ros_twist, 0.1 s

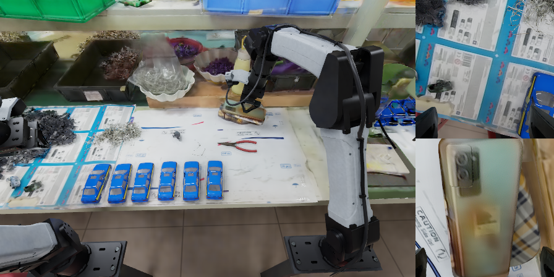R 469 -164 101, 17 11 -98, 94 -32 13, 91. L 227 446 160, 33 8 -94, 26 -97 0, 73. Camera -79 0 549, 64 -2 -77, -3 -100 0

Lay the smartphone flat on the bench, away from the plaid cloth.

right_twist: {linear: {x: 0.000, y: 0.000, z: 0.000}, angular: {x: 0.01, y: 0.04, z: -0.03}}
right_gripper: {position: 0.092}
left_twist: {linear: {x: 0.000, y: 0.000, z: 0.000}, angular: {x: 0.00, y: 0.00, z: 0.00}}
left_gripper: {position: 0.074}
